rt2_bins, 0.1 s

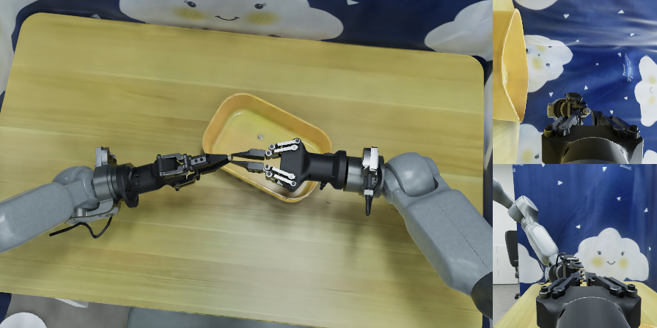R 470 17 193, 0 100 1, 100 0 0, 12. L 467 39 190, 27 -93 25, 0 26 97, 20. Camera 114 -41 1333, 29 3 -96, 11 -99 0

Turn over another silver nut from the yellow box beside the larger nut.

0 128 128 128 128 128 128 236 128 126 129 128 128 128 196
